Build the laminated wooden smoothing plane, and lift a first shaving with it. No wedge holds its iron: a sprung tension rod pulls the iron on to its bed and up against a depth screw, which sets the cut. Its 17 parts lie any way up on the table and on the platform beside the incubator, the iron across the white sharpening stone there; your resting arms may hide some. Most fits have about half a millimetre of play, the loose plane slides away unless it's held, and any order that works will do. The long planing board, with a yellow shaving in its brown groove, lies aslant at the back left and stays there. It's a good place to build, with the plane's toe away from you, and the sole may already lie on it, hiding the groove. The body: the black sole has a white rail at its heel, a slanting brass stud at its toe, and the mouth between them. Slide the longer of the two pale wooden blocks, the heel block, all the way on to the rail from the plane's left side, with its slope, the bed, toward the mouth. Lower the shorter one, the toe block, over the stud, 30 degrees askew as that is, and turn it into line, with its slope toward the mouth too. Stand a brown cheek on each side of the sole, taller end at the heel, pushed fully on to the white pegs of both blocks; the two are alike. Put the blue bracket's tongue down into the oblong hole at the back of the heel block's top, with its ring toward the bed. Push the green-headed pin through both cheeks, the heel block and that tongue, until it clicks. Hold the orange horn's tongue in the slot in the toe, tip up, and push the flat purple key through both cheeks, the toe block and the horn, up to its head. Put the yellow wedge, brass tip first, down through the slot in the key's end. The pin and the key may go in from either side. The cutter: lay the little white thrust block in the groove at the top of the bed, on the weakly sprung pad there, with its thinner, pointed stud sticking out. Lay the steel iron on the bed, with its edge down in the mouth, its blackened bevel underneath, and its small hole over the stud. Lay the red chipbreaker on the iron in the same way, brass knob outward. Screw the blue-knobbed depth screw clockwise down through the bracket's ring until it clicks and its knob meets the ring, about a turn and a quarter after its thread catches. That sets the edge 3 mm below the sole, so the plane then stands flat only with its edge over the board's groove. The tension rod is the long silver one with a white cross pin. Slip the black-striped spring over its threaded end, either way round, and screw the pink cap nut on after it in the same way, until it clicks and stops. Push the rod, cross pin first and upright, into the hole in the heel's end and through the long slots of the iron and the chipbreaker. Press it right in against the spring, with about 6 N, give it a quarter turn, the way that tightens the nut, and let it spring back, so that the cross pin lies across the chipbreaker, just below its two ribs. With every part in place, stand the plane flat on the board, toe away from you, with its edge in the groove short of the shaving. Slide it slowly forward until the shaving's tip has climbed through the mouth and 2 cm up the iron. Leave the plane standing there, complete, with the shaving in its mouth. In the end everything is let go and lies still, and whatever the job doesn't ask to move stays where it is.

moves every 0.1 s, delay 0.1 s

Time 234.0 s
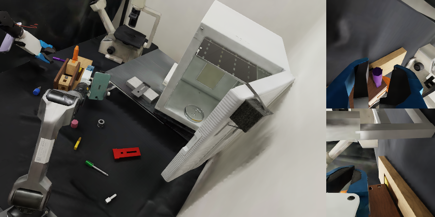C541 R471690492504526597498597475000 L422700502547572550497444583035

L502502496
L503501496
L502501497
L501498495
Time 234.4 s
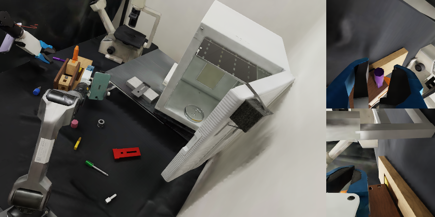C541 R471690492504526597498597475000 L422701501547573549498445583035

L499496494
L495492489
L492488484
L493489480
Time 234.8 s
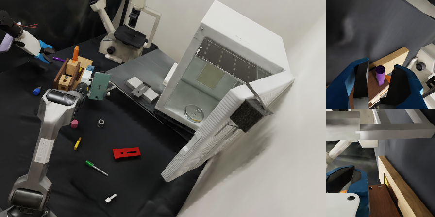C541 R471690492504526597498597475000 L422699499548573549499445583035

L494492478
L503500476
L512505473
L519508474
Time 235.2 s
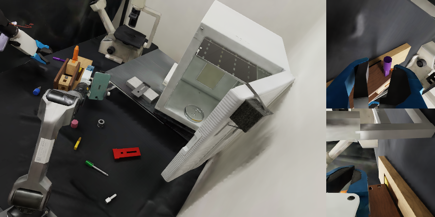C541 R471690492504526597498597475000 L422698491547574548499446584035

L519508479
L513504488
L511504492502499499485
L510504494502499499485
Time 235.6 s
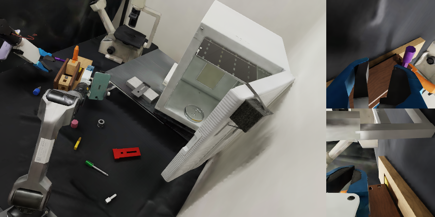C541 R471690492504526597498597475000 L427701485547574547500447585029

L510504495502499499491
L508504496502499499486
L507503497502499500487
L506503498502500500494
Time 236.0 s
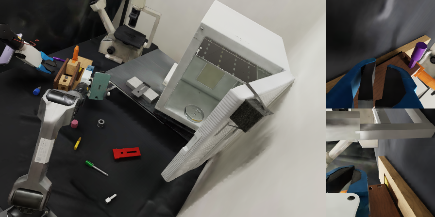C541 R471690492504526597498597475000 L430704483547574548499446584008

L506503498
L504502499
L504503498501499499494
L504505498501499499494
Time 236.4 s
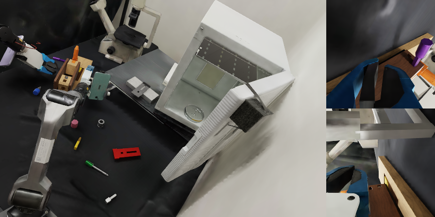C541 R471690492504526597498597475000 L432704482547574548499446584000

L503504499
L502502500
hold
hold
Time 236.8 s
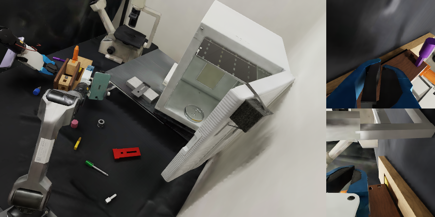C541 R471690492504526597498597475000 L432705481547574548499446584000

hold
hold
hold
hold
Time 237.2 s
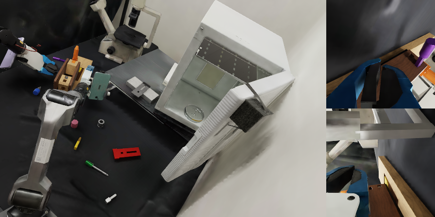C541 R471690492504526597498597475000 L432705482547573549499445584000

hold
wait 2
R500501501
R499502501 L501500500
R498504502 L503500500
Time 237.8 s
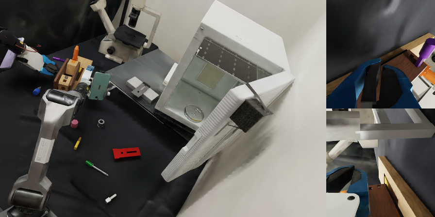C541 R471691492504526597498597475000 L432706482547573549499445583000

R496506503500500501500 L504500500
R496504503 L504500501
R496504503 L505500502
R496504504 L505500502500501500500
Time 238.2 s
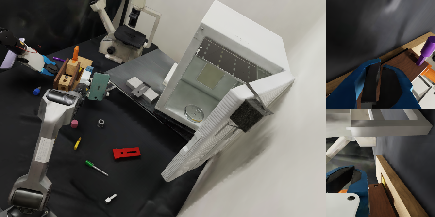C541 R470693493504526596498596474000 L433706481547573549499445584000

R497503504501501502500 L505499503
R497504504 L506498504
R496505504 L508498503
R497504503 L507498502
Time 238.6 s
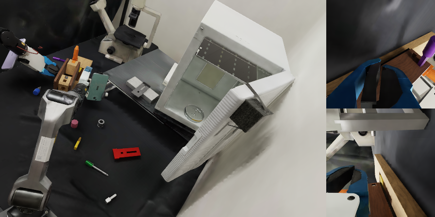C541 R469695494504526597497597474000 L434706481547574548499445584000

R497504503501500502500 L507498503
R496504503 L507497504
R497503503 L506497504
R497502503 L507497503501501500500
